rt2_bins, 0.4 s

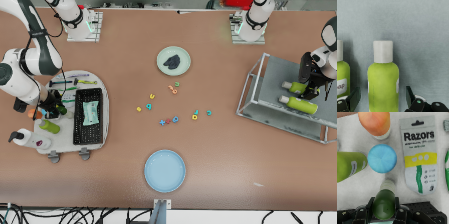R 562 -487 126, -1 2 -100, -100 2 1, 37. L 489 623 216, -1 0 -100, -95 31 1, 76. Camera 882 21 1035, -33 0 -95, 0 100 1

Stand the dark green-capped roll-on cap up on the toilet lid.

0 128 128 127 127 129 128 97 129 128 128 128 127 128 209
